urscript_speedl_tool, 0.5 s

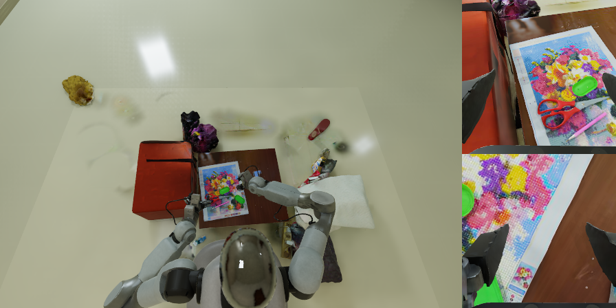R 82 1397 467, -24 91 34, 81 0 59, 69. L -169 1202 344, 11 59 80, 99 0 -14, 92. Camera 1445, 1 90 44, 100 -1 0

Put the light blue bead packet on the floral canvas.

speedl(in_tool([-0.011, 0.109, -0.005, -0.22, -0.01, 0.49]), a=5) # right
rq_move(61) # right
speedl(in_tool([0.000, 0.000, 0.000, 0.00, 0.00, 0.00]), a=5) # left
rq_move(0) # left
